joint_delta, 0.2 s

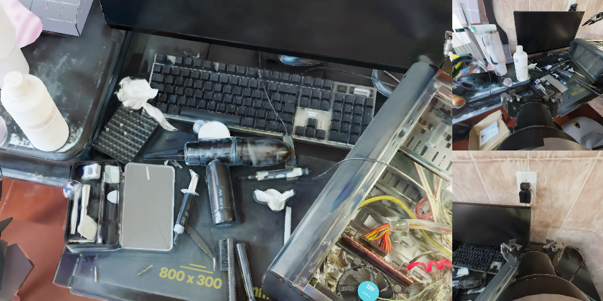R joints -122 -47 67 105 129 -2 30, 653 -216 290, 78 11 -61, 15 -99 1, 102. L joints 112 -67 -90 -113 -13 28 68, 299 467 158, 75 -30 -59, -38 -92 -1, 102. Camera 98 54 975, 40 8 -91, 20 -98 0

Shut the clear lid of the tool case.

L508487505483516472491493
